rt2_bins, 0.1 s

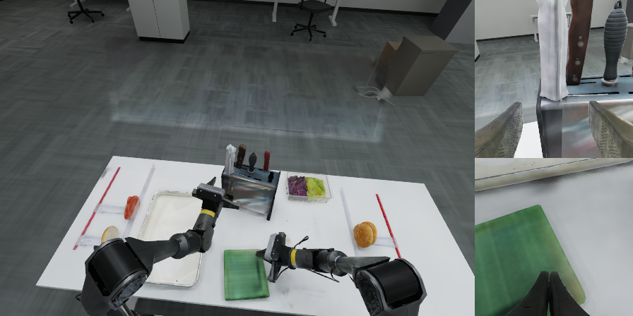R 234 -63 70, 23 76 -61, 96 -29 -1, 0. L 407 82 241, 97 -22 -4, -22 -97 -2, 54. Camera -57 24 897, 66 2 -75, 6 -100 3

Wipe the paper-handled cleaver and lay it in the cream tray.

0 128 128 128 128 128 128 255 128 128 129 127 129 128 131
